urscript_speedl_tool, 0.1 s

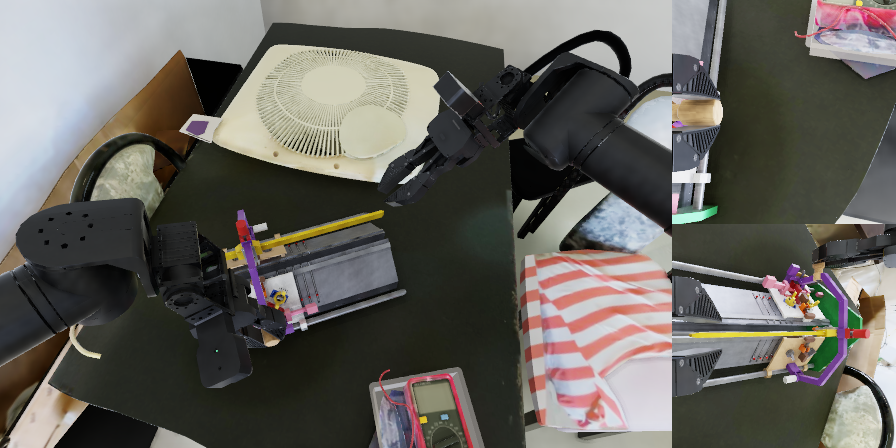R 98 530 443, -67 71 -21, -31 -2 95, 26. L -110 611 211, 29 95 8, -90 30 -30, 24. Camera 750, 0 82 58, 100 0 0

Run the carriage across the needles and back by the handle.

speedl(in_tool([0.000, 0.000, 0.000, 0.00, 0.00, 0.00]), a=5) # right
rq_move(194) # right
speedl(in_tool([-0.003, -0.111, 0.036, 0.00, 0.00, 0.00]), a=5) # left
rq_move(205) # left
